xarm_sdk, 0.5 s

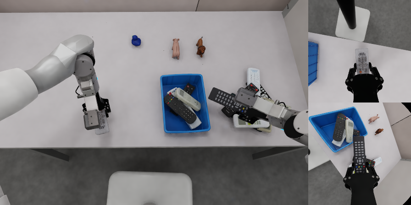R 390 -343 162, 51 22 -83, 81 -44 38, 46. L 398 158 87, -31 -2 -95, -21 98 5, 47. Camera 148 -5 849, 36 -5 -93, -4 -100 3
right.set_servo_cartesian([389.9, -342.7, 161.6, 155.3, -23.9, 71.8])
right.set_gripper_position(538)
left.set_servo_cartesian([398.4, 158.0, 86.6, 177.1, -17.7, -166.8])
left.set_gripper_position(555)

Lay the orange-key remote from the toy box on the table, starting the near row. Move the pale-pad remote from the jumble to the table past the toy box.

right.set_servo_cartesian([391.4, -286.5, 162.6, 154.6, -29.0, 77.7])
right.set_gripper_position(0)
left.set_servo_cartesian([398.5, 158.0, 86.6, 177.1, -17.6, -166.8])
left.set_gripper_position(38)
